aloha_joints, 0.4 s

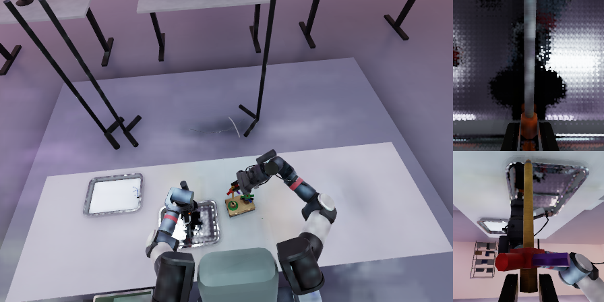R joints -66 -52 32 -90 -107 71 31, 387 -30 308, -10 78 -62, -99 -13 0, 17. L joints -47 31 -19 -68 34 84 -113, 390 244 19, -1 0 -100, -6 100 0, 14. Camera -94 23 1422, 53 -3 -85, -9 -100 -2
[-0.824, 0.534, -0.326, -1.179, 0.595, 1.458, -1.969, 0.32, -1.145, -0.912, 0.561, -1.575, -1.875, 1.238, 0.541, 0.37]

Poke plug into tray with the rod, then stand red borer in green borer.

[-0.814, 0.563, -0.308, -1.277, 0.612, 1.535, -1.995, 0.00, -1.139, -0.889, 0.591, -1.640, -1.825, 1.180, 0.625, 0.00]
